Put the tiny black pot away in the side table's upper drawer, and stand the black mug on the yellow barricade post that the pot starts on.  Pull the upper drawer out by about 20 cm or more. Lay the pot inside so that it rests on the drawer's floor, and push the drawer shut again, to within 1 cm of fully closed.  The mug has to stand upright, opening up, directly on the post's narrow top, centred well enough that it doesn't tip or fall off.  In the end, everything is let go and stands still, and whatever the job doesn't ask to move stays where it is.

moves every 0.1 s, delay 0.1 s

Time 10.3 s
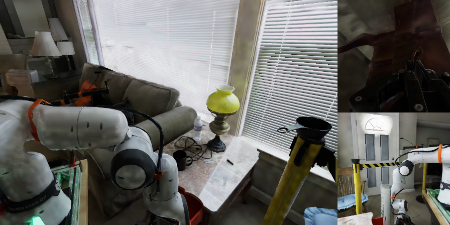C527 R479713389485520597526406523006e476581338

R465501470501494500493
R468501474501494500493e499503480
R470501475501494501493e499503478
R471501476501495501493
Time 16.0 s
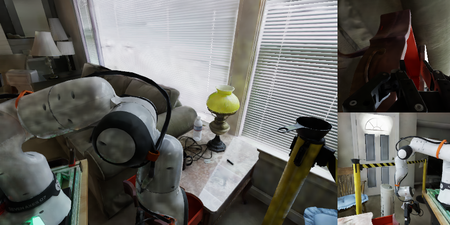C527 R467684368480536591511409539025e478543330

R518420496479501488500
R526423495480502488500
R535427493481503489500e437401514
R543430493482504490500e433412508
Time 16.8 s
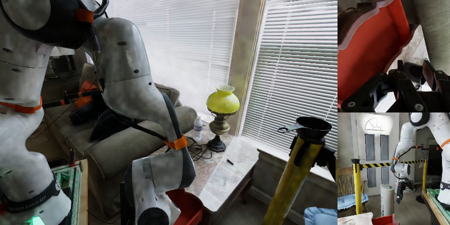C527 R488644366492565576491424564031e450493337

R547434493484503492500
R548434494485504491500
R548434494486504491500
R548434494486504491500
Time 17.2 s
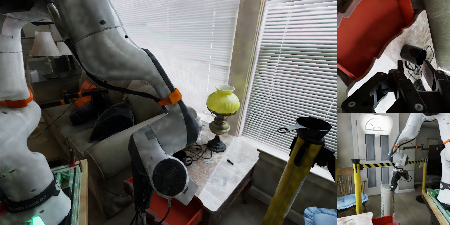C527 R501626363498575566485435574031e433482336

R550435494486505491505
R553435495486505490505
R555435496487505490505
R556435496487504490500
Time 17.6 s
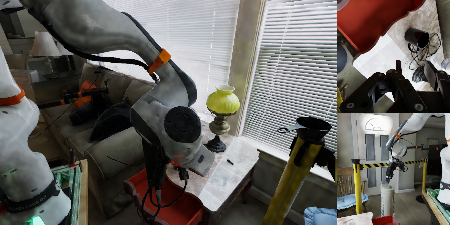C527 R514607361506583555480447582036e420477333

R557435497487504490500
R558436497488505490500
R558436499488505490500
R559437500488505490500
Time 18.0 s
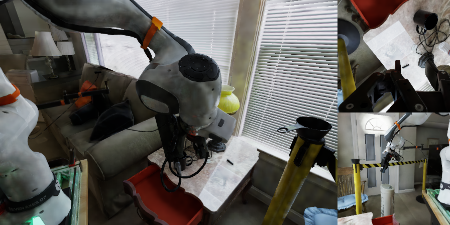C527 R527591358513588545476458588038e415476332

R561438500488504490505
R563439501488504490505
R565442501488504490505
R568446501489504491500
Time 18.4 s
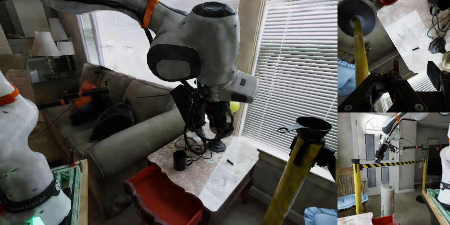C527 R541573356523591533474473593043e414476332

R566458502490503493500
R563468502491503495500
R561476503492503496500
R548485505495502497500
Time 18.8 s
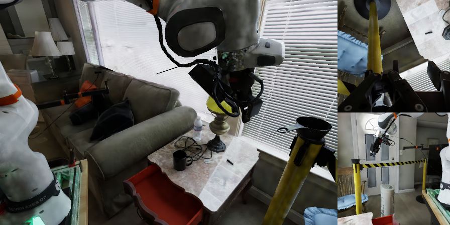C527 R558558353533592522473487595044e419477334

R549491505495502497500
R551494503495502497500
R555495502495503497500
R548496502496503498500
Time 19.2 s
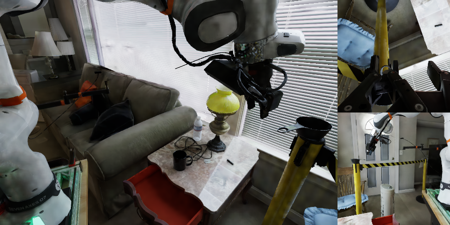C527 R568556353536592518472492596044e426479336

R545498503496503498500
R541499503497502498500
R538498504497502498500
R534498504498502498500
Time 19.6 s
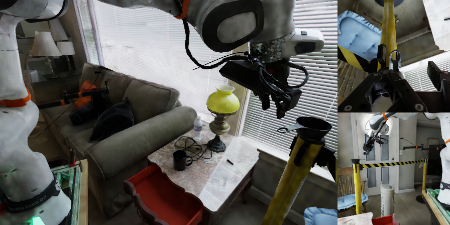C527 R578556351538591515473496596044e434483339

R530498505498502499500
R526498506
R523498507498502499500
R522498507
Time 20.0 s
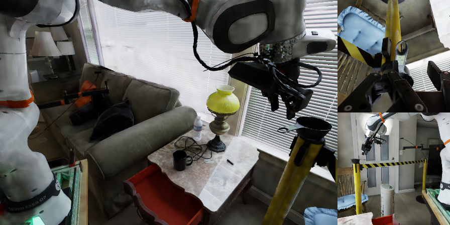C527 R584556350539591512473499596044e439485340

R521498507
R520498507
R518498507
R515498508
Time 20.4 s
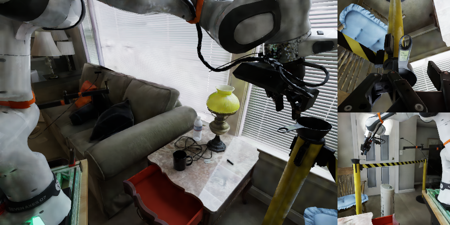C527 R587556350540591511473500596044e442487340

R512498508
R510498509
R509498509
R508498509
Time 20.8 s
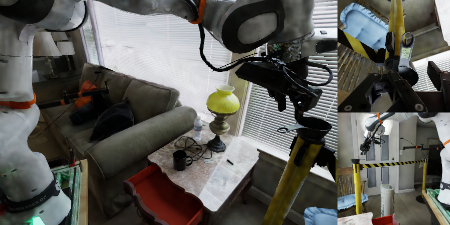C527 R588556350540591511473500596044e443488341

R506499507
R503500505
R501500502
hold
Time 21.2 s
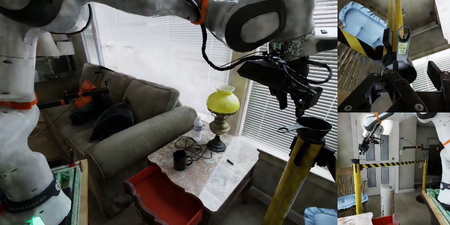C527 R590556352540591511474500597044e445489342

R498500499
R498499499
hold
R498500500
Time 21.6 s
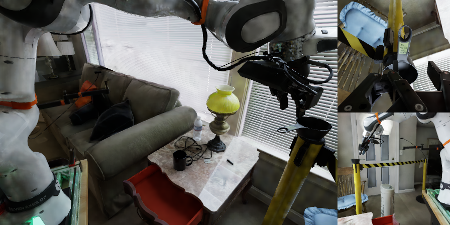C527 R591556352540591510475500597044e445489342

R498500501
R498500501
R498500501
R498500501
R501511499
R504523497
R507532496500500499495
R511537495500500498495
R513533495
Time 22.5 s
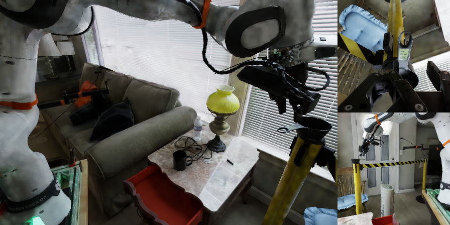C527 R590561352539592510475500597041e446490342

R512528495500499497500
R511519495500498497500
R509512495500498497500
R508506496500498497500
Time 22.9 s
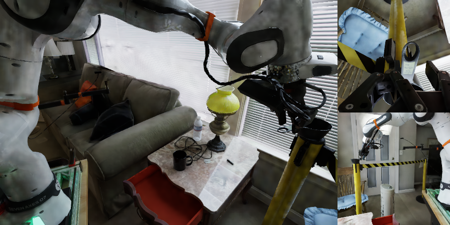C527 R592569351538592510476500597039e449492343

R507503497500498497500
R507502498500498496460
R507502498500498496460
R507502498501498497464
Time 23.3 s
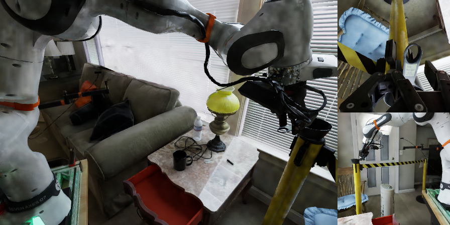C527 R592569351539592509476500597031e449493343

R505503498501499498473
R503503499500499499478
R501503500500499499478
R500502502500500500478
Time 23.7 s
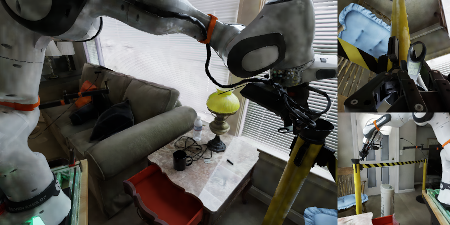C527 R594570350541591510475500597021e450493343

R499502502
R498502501
R498502501
R498502501
R498492501
R498482502
R493468508
R488455514
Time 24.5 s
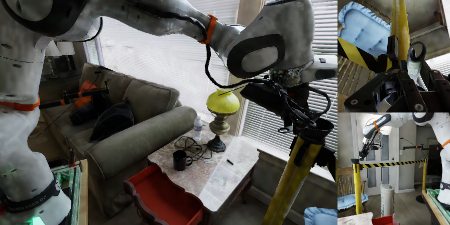C527 R594569351541590511474500597022e449492343

R481444522
R476439526
R480453518
R485469507
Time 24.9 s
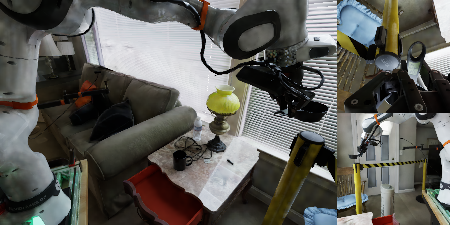C527 R590555359542590513473499596021e445490343

R491484496498503501490
R495492491498503502490
R495494491498503502490
R495494492498503502490
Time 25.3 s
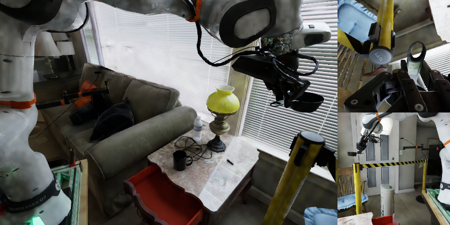C527 R589553360541590513473499596021e443488343

R496493495498502501490
R497492498
R498493500
R499495501
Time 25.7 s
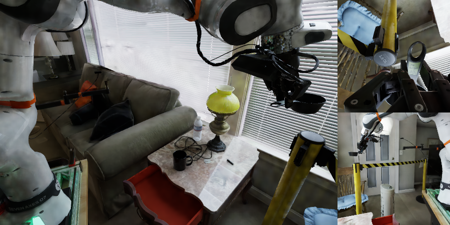C527 R588552358541591511475500597021e442488343

R501498500
hold
R502502500
R502502500
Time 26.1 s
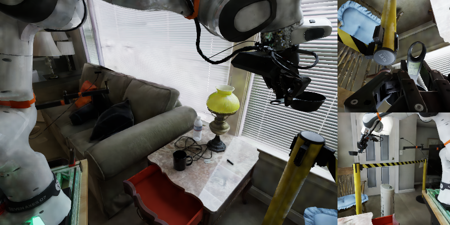C527 R588551358541591510475500597021e442487343

R502502500
R502502500
R502502500
R502502500
R502501500
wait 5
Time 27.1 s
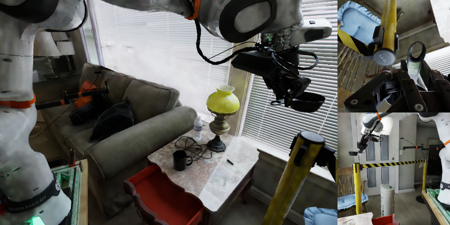C527 R588551359541591510475500597021e442487343

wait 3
R486502504500496500490
R471503509500491500490
R457505514500487500490
R457503514501489500490
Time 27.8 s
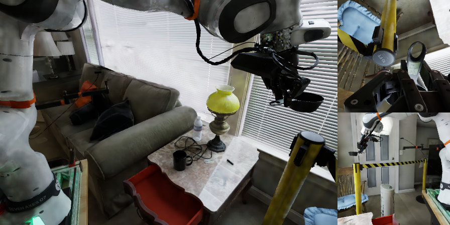C527 R587552359540591511472501596021e441487343

R452505515501487499490
R449509516502485498490
R444515517502484498490
R453513514502487498490
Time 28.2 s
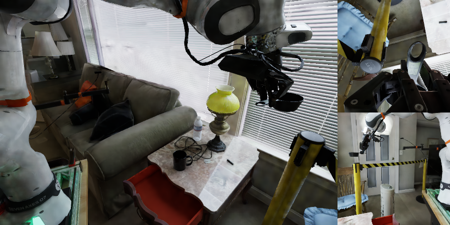C527 R577554363537592515461501592021e434483341

R454518515503487498490
R455522515503485498490
R453528516503484498490
R461523513503487497490
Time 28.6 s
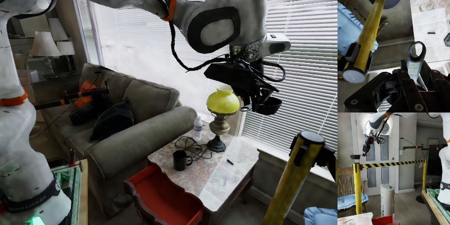C527 R567560366534592519449501586021e428480339

R462525512503487497490
R462528512503486497490
R460532513503485497490
R466525511502488497490
